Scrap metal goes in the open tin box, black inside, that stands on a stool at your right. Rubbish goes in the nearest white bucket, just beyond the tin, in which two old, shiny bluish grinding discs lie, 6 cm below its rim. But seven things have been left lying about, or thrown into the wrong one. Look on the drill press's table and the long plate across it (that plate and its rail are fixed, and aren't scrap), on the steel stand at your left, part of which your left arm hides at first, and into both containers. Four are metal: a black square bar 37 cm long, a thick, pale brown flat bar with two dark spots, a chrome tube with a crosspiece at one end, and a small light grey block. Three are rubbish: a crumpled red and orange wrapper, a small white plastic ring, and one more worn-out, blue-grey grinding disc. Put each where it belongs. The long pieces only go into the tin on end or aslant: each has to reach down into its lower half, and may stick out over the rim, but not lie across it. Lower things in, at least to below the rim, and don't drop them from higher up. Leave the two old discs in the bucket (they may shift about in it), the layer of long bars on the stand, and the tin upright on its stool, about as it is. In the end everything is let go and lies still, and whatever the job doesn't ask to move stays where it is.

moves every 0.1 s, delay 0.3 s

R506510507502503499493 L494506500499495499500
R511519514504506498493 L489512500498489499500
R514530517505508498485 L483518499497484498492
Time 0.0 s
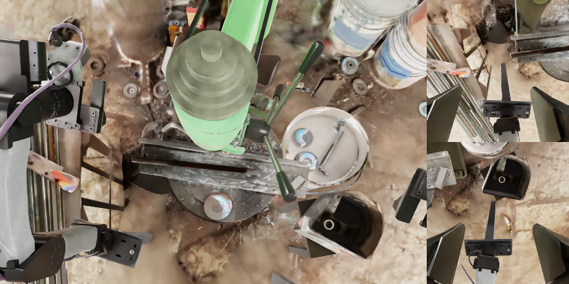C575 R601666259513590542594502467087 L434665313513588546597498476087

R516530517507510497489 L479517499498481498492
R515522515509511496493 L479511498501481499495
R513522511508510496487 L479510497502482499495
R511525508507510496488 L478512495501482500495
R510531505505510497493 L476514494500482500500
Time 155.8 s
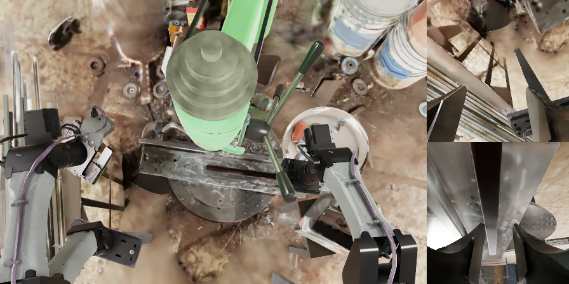C575 R547733288478598498486495401036 L426713296527591531579498438075

R498491505503501501500
R499494502
R500496501
hold
hold
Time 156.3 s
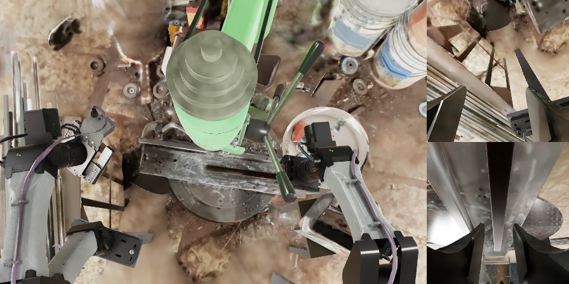C575 R546731290478598501484498401036 L426713296527591531579498438075

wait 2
R498505502
R495510503502501501500
R494513503
R493517501
R494518498
R495519496
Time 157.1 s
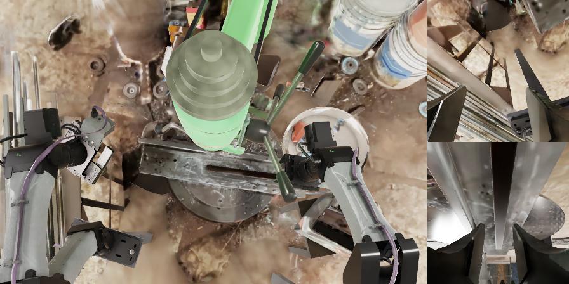C575 R545731291478597504484500401036 L426713296527591531579498438075

R496519495497500500500
R497519493496500500500
R498518493496500500500
R499518493496500500500
R499518493496500500500
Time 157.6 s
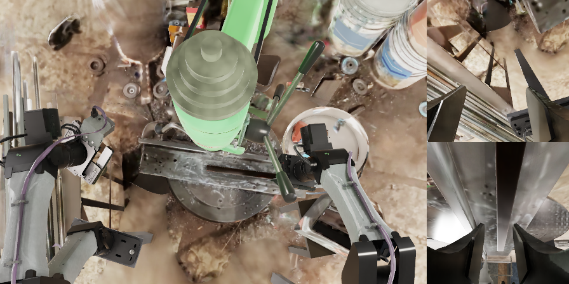C575 R544732292478597506484502401036 L426713296527591531579498438075

R499518493496500500500
R499518493496500500500
R499518492496500500500
R499516493496500500500
R499512496497500500500
R500507499498500500464
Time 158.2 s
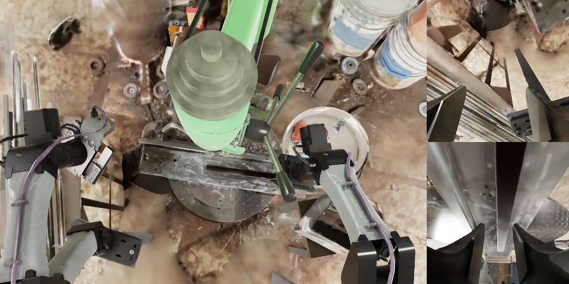C575 R544734291478597505484502401036 L426713296527591531579498438075

R500503499499500500464
R500500499499500500483
R500501500499500500484
R500500500499500500484
R500500500500500500484
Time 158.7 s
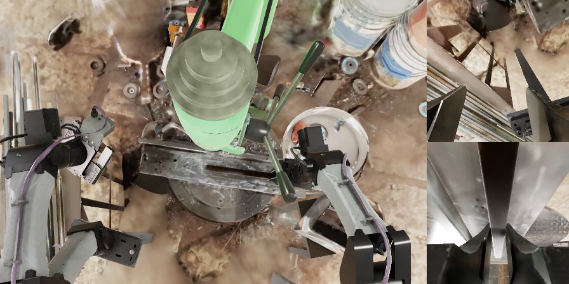C575 R544737290478597503484499401017 L426713296527591531579498438075

R500498500
R500495500
R502490498
R504485496
R510480492
R515474488
R513474488
R511475489
R507475493
R504475496504497500490
R504475496504497500490
R504475496504497500490
R503475498504498501490
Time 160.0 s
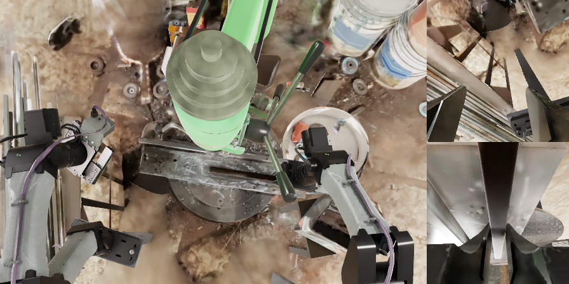C575 R546737288478598499482495402017 L426713296527591531579498438075

R501477502505499502490
R498482506505500503490
R496488507505500503490
R495494507503500503490
R495496506502500502490
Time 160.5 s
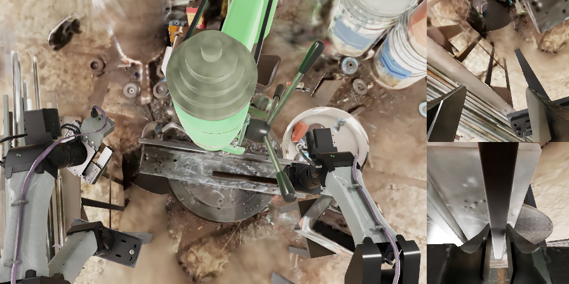C575 R548732285480598499484496401017 L426713296527591531579498438075

R495497506502500502490
R495497506502500502490
R496497506502500502490
R496497506
R497497506
R498498506
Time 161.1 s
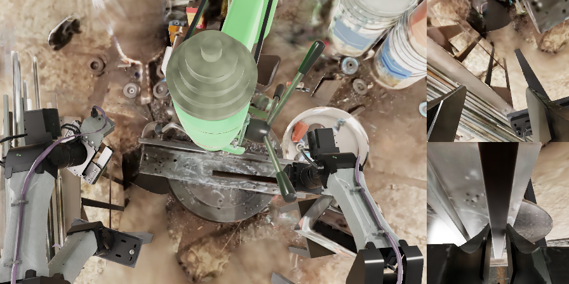C575 R548731286479598500485497401017 L426713296527591531579498438075

R499499505
R500500503
R500501502
R500501502
hold
